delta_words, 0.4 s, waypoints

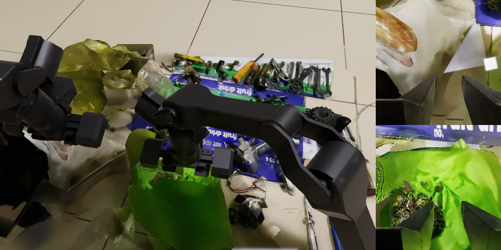R -11 644 450, 3 99 16, 98 0 -18, 25. L -250 539 468, 8 93 36, 98 -1 -21, 24. Camera 699, -1 73 68, 100 2 0

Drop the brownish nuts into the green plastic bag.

R up 41 tipaway 0 open 1 L right 0 open 1
